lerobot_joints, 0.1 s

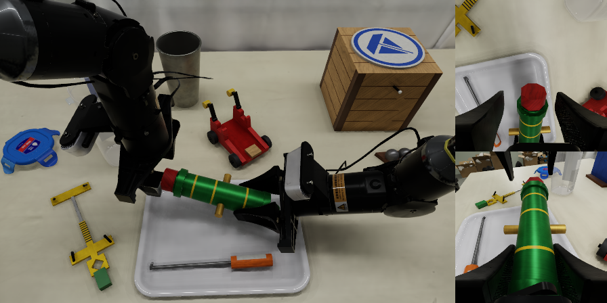R joints 16 121 -38 -69 -62 13, 271 -25 49, 14 90 -40, 99 -17 -4, 42. L joints -34 104 -68 -2 55 -111, 290 108 100, 6 -5 -100, 98 -19 7, 57. Camera 20 10 484, 63 -1 -78, 1 -100 2
{"right_j1.pos": 15.5, "right_j2.pos": 120.6, "right_j3.pos": -37.8, "right_j4.pos": -68.7, "right_j5.pos": -62.1, "right_j6.pos": 13.3, "right_grip.pos": 43, "left_j1.pos": -34.0, "left_j2.pos": 103.8, "left_j3.pos": -68.3, "left_j4.pos": -1.6, "left_j5.pos": 55.0, "left_j6.pos": -111.4, "left_grip.pos": 58}

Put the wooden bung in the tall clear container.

{"right_j1.pos": 15.5, "right_j2.pos": 120.6, "right_j3.pos": -37.8, "right_j4.pos": -68.7, "right_j5.pos": -62.1, "right_j6.pos": 13.3, "right_grip.pos": 0, "left_j1.pos": -34.1, "left_j2.pos": 107.1, "left_j3.pos": -66.3, "left_j4.pos": -1.8, "left_j5.pos": 49.5, "left_j6.pos": -110.7, "left_grip.pos": 57}
